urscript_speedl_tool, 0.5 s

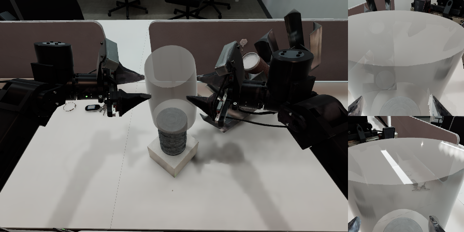R 49 317 321, -90 21 39, 39 -2 92, 65. L -77 325 335, 95 23 23, 24 0 -97, 65. Camera 733, -1 80 61, 100 1 0

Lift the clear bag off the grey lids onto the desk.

speedl(in_tool([-0.003, -0.117, -0.009, 0.05, 0.00, -0.01]), a=5) # right
rq_move(70) # right
speedl(in_tool([-0.014, 0.109, -0.057, 0.05, 0.00, -0.02]), a=5) # left
rq_move(69) # left
